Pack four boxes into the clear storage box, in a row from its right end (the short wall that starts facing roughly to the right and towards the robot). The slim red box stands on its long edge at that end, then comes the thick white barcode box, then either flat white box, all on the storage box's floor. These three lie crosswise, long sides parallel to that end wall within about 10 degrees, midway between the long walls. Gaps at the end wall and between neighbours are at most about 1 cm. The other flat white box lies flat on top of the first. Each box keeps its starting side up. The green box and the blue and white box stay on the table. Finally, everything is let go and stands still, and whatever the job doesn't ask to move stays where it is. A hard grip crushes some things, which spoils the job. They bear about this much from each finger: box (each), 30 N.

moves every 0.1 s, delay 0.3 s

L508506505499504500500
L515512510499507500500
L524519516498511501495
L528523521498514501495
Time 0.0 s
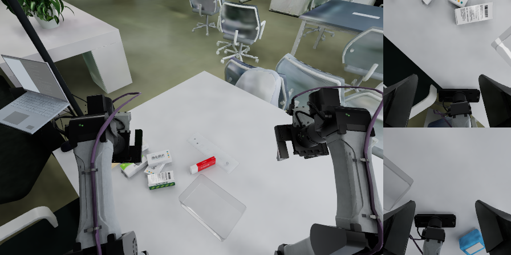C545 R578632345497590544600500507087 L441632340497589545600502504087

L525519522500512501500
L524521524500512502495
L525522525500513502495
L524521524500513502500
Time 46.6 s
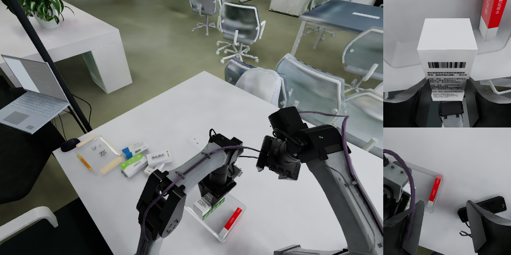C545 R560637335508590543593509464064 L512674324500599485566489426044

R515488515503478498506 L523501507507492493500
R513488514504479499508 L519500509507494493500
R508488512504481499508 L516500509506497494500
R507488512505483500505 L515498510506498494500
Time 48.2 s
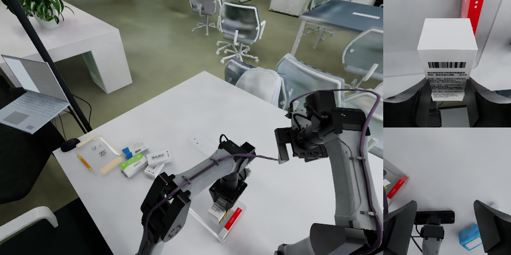C545 R579635344501592540600497505083 L523676322507599491575488435044

R495490504505498503500 L499496500
R497494503503499502500 L499497499
R498497502 L498497499
R499498501 L498498499
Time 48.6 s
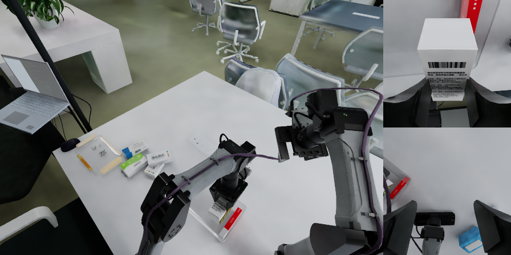C545 R578634345499591542600499506083 L523676322508599491575488435044

L498498499
L498500499
L498501499
L498501499
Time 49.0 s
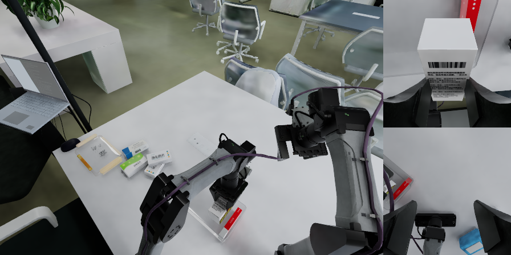C545 R578633345497590544600500507083 L523675323509599492575488435044

L498501499
L499501499
L498501499
L499501499
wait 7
L499507499
L500514499
L501525499
L503534500
L507538503502501497500
L510536505503501496500
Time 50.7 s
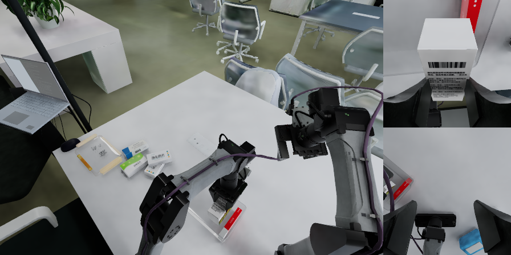C545 R578633345497590544600500507083 L522676321507599490575488435044

L512530507503501496500
L513526506503501496500
L513525504503501497500
L510527502
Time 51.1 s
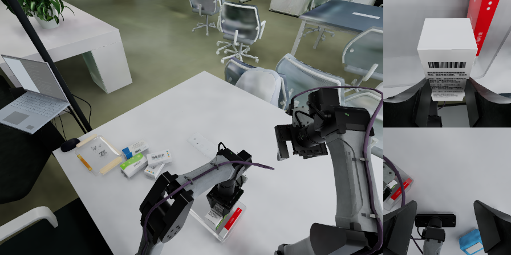C545 R578633345497590544600500507083 L521685320505599489575489435044

L509525501
L508524502
L507524502
L506525501
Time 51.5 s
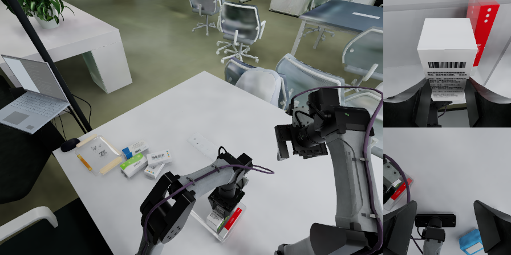C545 R578633345497590544600500507083 L523689320507599491574488434044

L505523501
L505523502
L505522502
L504522501
